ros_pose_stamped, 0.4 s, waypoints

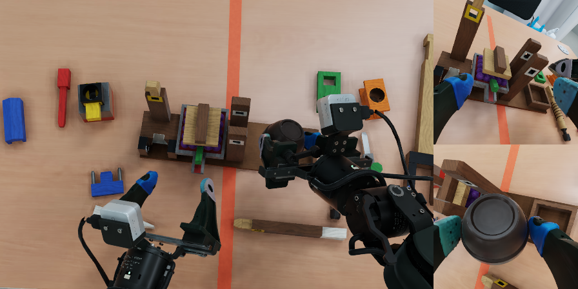R 290 -82 123, 61 47 -63, 22 -87 -44, 60. L 224 58 140, 95 -29 -14, -20 -87 45, 77. Camera 44 4 914, 29 1 -96, 3 -100 0
right_pose: {position: {x: 0.2896, y: -0.0818, z: 0.1232}, orientation: {x: -0.903, y: -0.027, z: -0.348, w: 0.252}}
right_gripper: {position: 0.0596}
left_pose: {position: {x: 0.2237, y: 0.0584, z: 0.1401}, orientation: {x: 0.750, y: 0.066, z: 0.611, w: 0.244}}
left_gripper: {position: 0.0774}

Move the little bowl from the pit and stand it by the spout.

right_pose: {position: {x: 0.2739, y: -0.0488, z: 0.1764}, orientation: {x: -0.900, y: 0.076, z: -0.207, w: 0.375}}
right_gripper: {position: 0.0194}
left_pose: {position: {x: 0.1754, y: 0.0850, z: 0.1633}, orientation: {x: 0.641, y: 0.147, z: 0.642, w: 0.394}}
left_gripper: {position: 0.0772}
